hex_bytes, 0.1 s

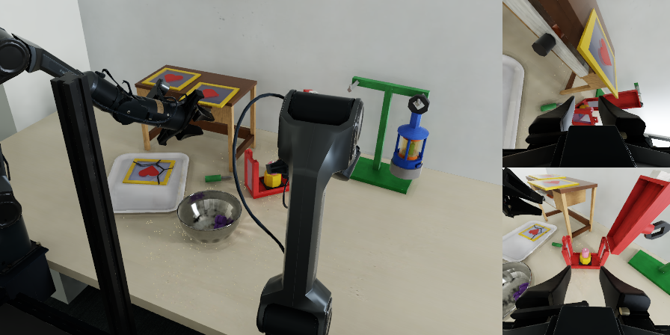R 90 571 902, -30 53 79, 94 1 35, 49. L -114 542 1027, 68 48 55, 61 -79 -7, 41. Camera 706, 0 54 84, 100 0 0

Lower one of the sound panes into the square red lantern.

8008008008008008007FE8297DA7D0793872754980
